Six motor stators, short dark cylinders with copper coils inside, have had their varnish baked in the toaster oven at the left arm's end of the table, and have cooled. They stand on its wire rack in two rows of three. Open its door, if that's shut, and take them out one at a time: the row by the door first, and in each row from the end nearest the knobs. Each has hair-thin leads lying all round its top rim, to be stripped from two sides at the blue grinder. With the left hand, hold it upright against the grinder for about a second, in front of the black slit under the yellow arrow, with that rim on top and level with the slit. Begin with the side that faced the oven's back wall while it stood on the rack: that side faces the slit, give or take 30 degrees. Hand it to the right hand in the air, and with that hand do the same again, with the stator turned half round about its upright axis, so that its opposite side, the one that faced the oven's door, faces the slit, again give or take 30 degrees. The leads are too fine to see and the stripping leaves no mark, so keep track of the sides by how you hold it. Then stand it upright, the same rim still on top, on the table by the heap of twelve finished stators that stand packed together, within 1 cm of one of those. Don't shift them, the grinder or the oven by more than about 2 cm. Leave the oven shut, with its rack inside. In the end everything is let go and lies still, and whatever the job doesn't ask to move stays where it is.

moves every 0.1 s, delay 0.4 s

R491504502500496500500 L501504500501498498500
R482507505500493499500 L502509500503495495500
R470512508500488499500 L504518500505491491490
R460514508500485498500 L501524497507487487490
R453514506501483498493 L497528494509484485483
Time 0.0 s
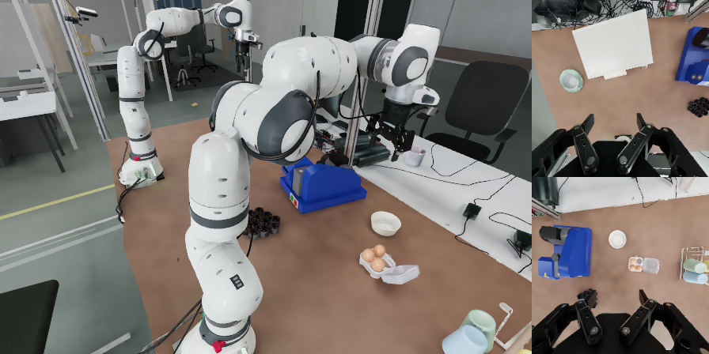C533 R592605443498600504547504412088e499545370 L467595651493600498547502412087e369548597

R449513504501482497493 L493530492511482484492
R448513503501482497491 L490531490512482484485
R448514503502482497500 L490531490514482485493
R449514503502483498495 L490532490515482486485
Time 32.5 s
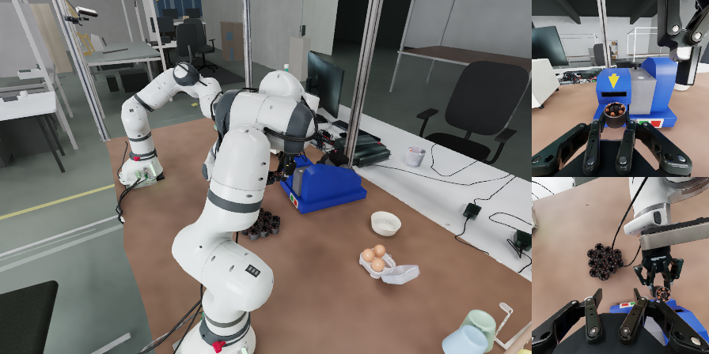C533 R517662501471596494478500598068e500557397 L515682532588531535536501407042e412587592

R489511534 L490492480499507498490
R493515525 L494494488499504498490
R496517517 L497495493
R497516512 L499495495
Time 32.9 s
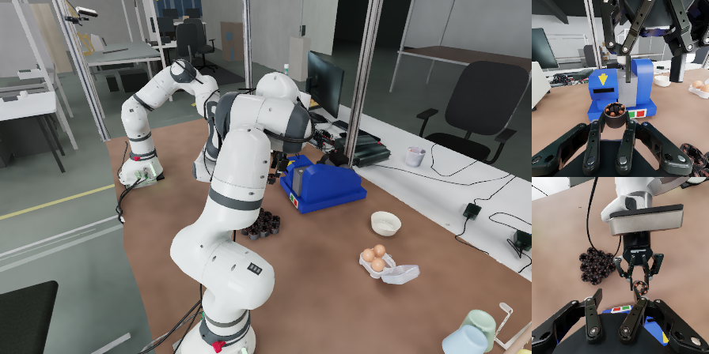C533 R510662510472596495479499598068e500560401 L508680522592531526527501404042e411584591

R497515508 L499496496
R498514507 L499496496
R499513506 L499496496
R499512505 L499497497
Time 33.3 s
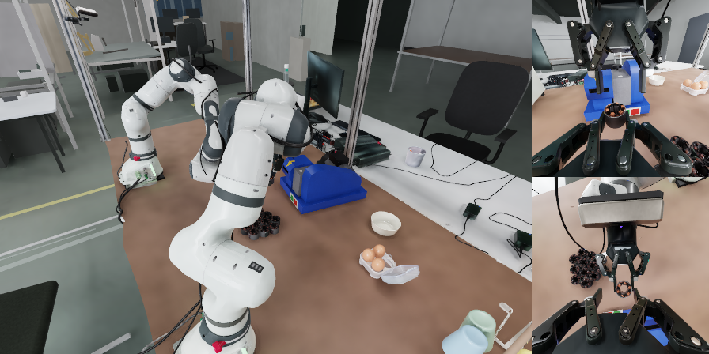C533 R506666516471596495479499598068e500565407 L506679520593530522523502403042e410582591

R499512504 L499498498
R499512504 L499499499
R498513503 L500500499
R499511502
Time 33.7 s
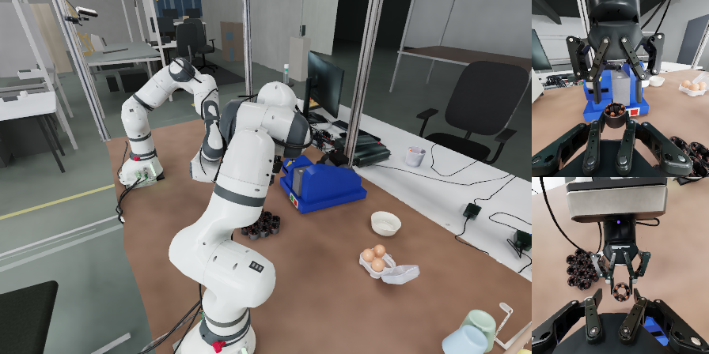C533 R505670517471595494479499598068e500566409 L506679519593530521522501402042e410582591

R499508502
R500505502
R501504502
R501503502
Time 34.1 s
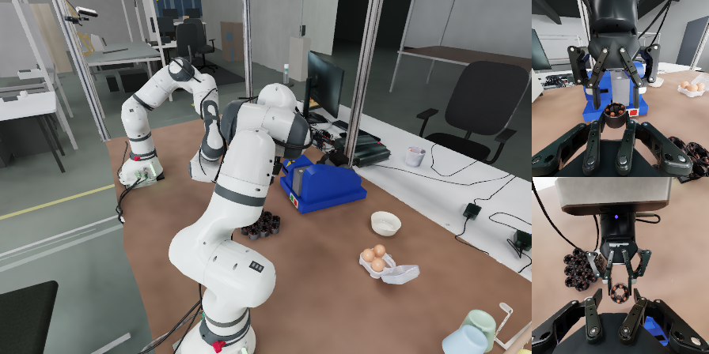C533 R505672517471595494479499598068e501567410 L506678519593529521522500402042e410582591

R501503502
R501503502
R501502502
R502501502
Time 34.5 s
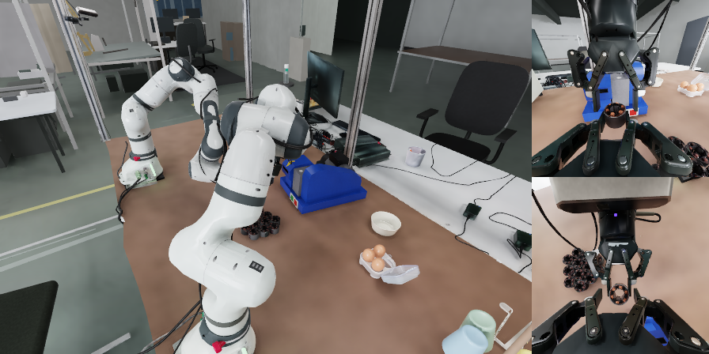C533 R504673517471595494478500598068e501568410 L506678518593529521522500402042e410582591

R502500502
R502499502
R501499501
hold
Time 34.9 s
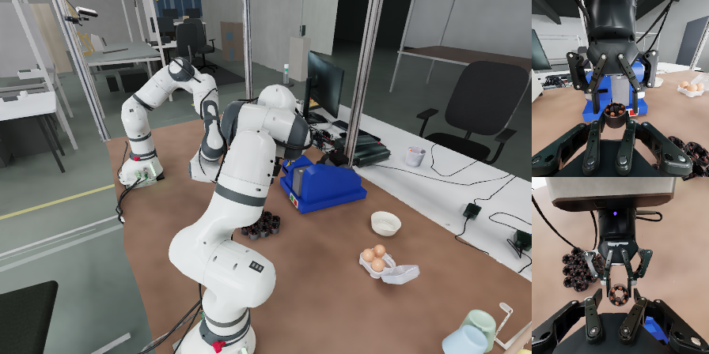C533 R504674517472596494478500598068e501568410 L506678518593529521522500402042e410582591

hold
hold
hold
hold
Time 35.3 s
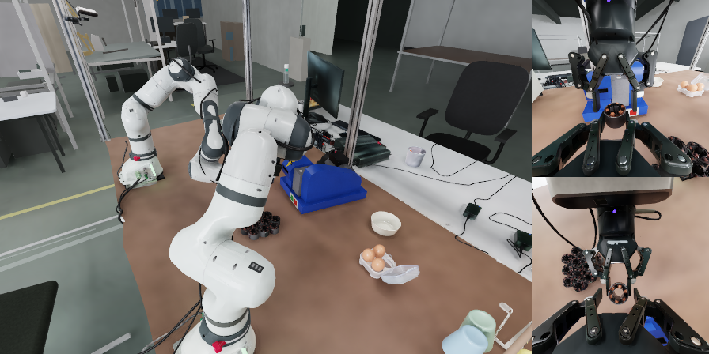C533 R505674518471596494479499598068e502568410 L506678519593529521522500402042e410582591

R499503499499500499482
R498506500499500499482
R498506500499500500483
R498504500
R498504500
R498503499
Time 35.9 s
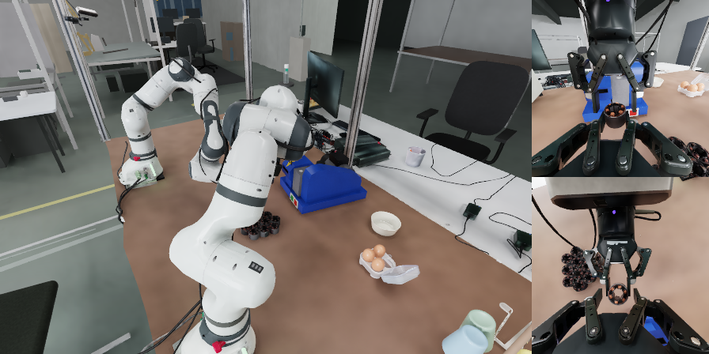C533 R505674518471596494478499598060e502568410 L506678518593529521522500402042e410582590

R499502499499501500460
R499502499499501500460
R499502499499500500460
R498503499499500500460 L500498500
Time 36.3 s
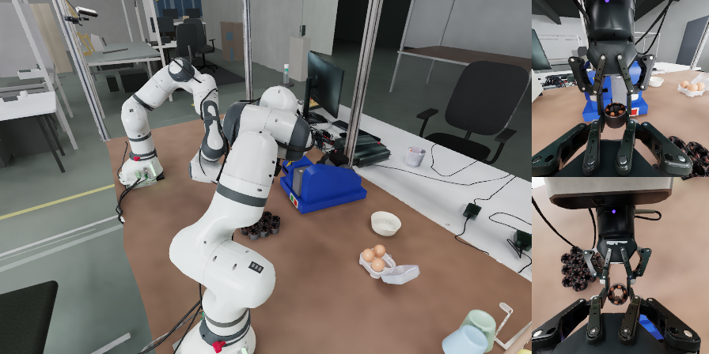C533 R505675518471596494478500598050e502569411 L506679519593529521522500402042e410582590

R498503499499500500460 L500498500
R498503499499500500460
R498502499 L500500500500500500538
R498501499 L499502500500500500538
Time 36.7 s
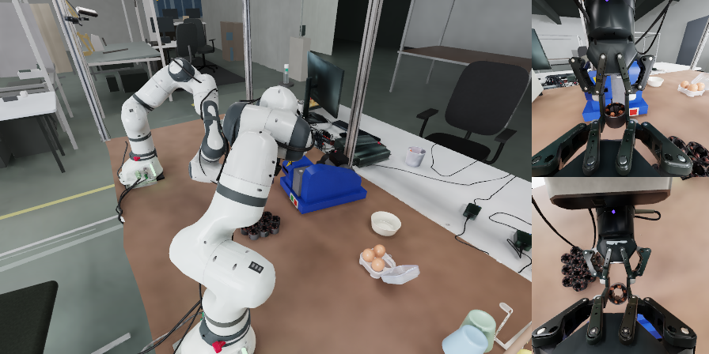C533 R505675518471596494478500598042e502569411 L506679519593529521522500402042e410582590

R498501499 L499502500500500500538
R499501499 L499502500500499500529
L489501498500500501516
R503495501 L477502496
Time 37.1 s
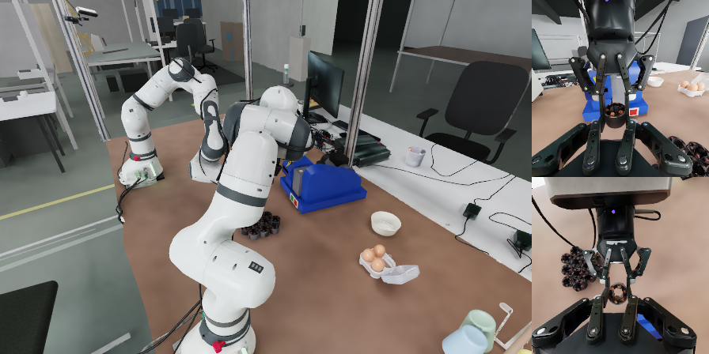C533 R505675518471596494478500598042e502569411 L506679519593529521522500402047e410582590

R504491502 L462502497500499502500
R504491502 L450502501501498502500
R503492501 L451503517500495503500
R502495499 L456503534500492503500
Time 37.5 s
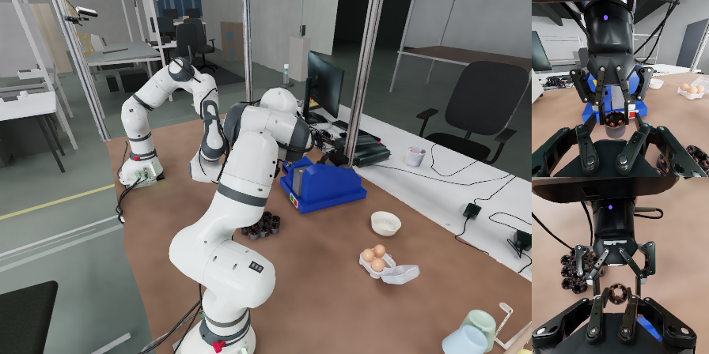C533 R503677518470595492478501598042e502570412 L506677518594528521522499402080e410582590

R500497497 L466503550501489503500
R499499496 L472504559501488503500
R499500496500504499490 L475506561500488503500
R499501497500507500490 L475507560500488504500
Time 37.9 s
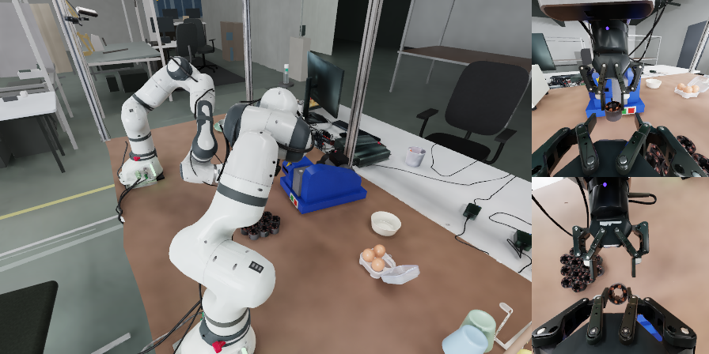C533 R504675519471595493479500598042e502570412 L497675516593527523525499403080e409580589

R500501499500514500490 L474507559499489504500e481479513
R500502502501519500490 L474507557499489503500e480479512
R499502503501524501490 L474505556500490503500
R497501504501527502490 L475505555500491503500
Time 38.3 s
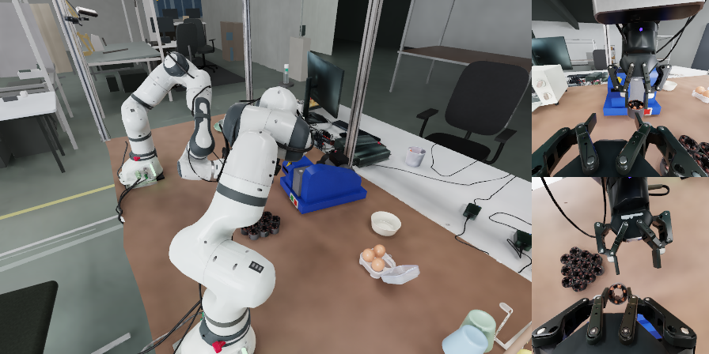C533 R505675519471596494480501598042e502569411 L493674530590527534535499406080e406576592

R496500503501528502490 L475505555500492503500
R495500504502529502490 L476506556500493503500
R495500504502529503490 L476508556500493503494
R495500503502529503490 L476509555499494503494
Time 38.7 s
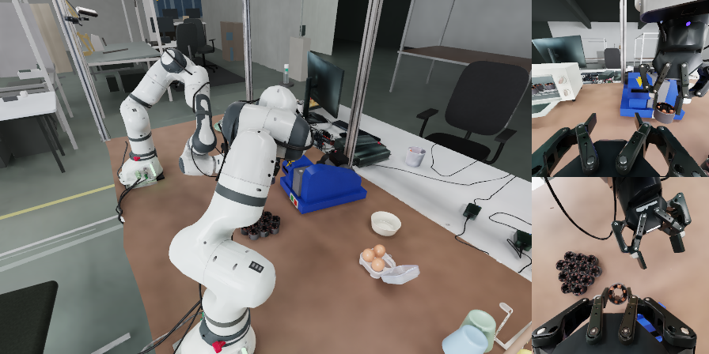C533 R506675520473596498498501600042e501568410 L489675545586527543545499411080e402572596

R496500502501529503490 L476509554498494504493
R497500503501529503490 L477509552498495504500
R496500503502529503490 L478508552498495503500e475485518
R496500504502529502490 L478508551499495503500e476487518
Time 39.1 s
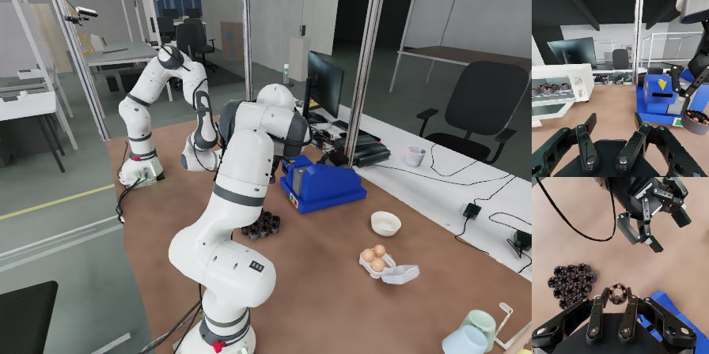C533 R507676521474596506525500597042e500566408 L486674560583526550552499415077e397568600

R496501503502529502490 L479509549498496503500
R496500503501529502490 L480509547498496503500
R497500502502529503490 L480509547498497503495
R497500503502529503490 L481508547498497502495
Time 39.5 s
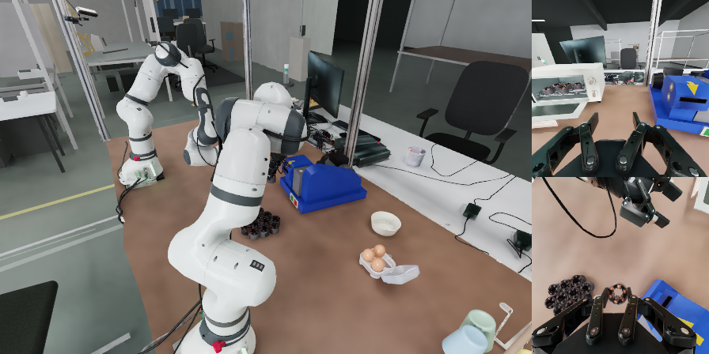C533 R507676523477596514551500586042e498564407 L483675576578527556558500419073e392565605

R498500503502529503490 L481507547498497502493e475491517
R498501502501529503490 L480508547498496502500e476492517
R498501502501529502490 L480509547498496502500
R498501503502529502490 L480510546497496502500
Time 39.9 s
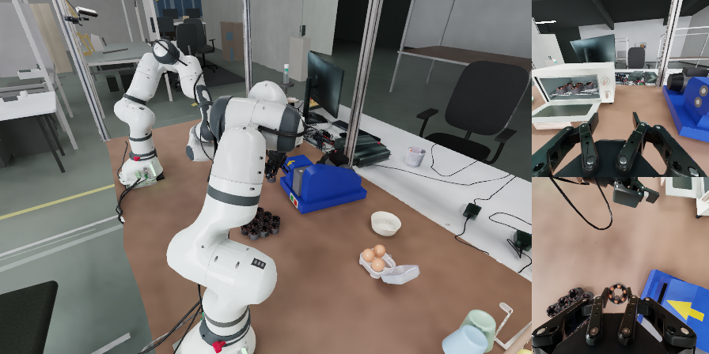C533 R508676525483596520573499568042e495562406 L480676591574527561563500423070e387563610

R499501503502529501490 L481509545497497502490
R500502502501528501490 L481509546498497502490e476494514
R501502501501528501490 L480508547498496502491e476495514
R502502501500528500490 L480510547498496502500
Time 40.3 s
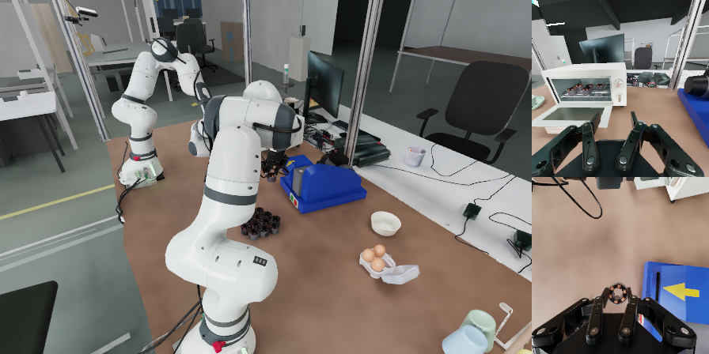C533 R508676526488596525590499544042e492561406 L478676606571527566568500427066e381562615

R503502501501527500490 L480511546497496503500
R503502502501527499490 L481511545497496503500
R502503502501527499490 L485511545498497503500e481500514
R502504502500527499490 L489511546498497502500e483502515
